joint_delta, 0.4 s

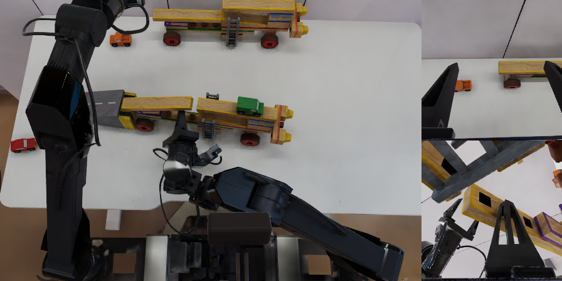R joints 67 155 -80 -76 -67 119, 352 104 120, 100 -1 -1, 0 49 -87, 0. L joints -13 136 -140 36 7 -10, 582 219 299, 83 -7 -56, -3 -100 8, 85. Camera -1 33 954, 32 0 -95, 0 -100 0

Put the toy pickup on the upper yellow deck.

L533545519466489522501
